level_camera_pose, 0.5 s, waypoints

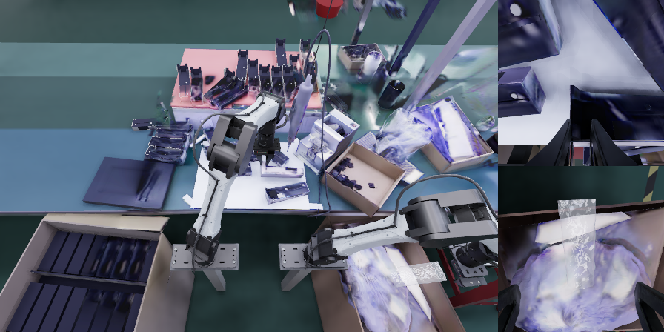R 646 833 178, 12 99 1, 9 0 -100, 97. L 65 779 520, -1 97 -26, 100 1 0, 18. Camera 843, 1 84 54, 100 -1 0
R662708294512599501509500400097 L516695380499597474600501500018

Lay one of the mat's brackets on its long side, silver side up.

R662708294512599501509500400098 L517694380501597474600500500007
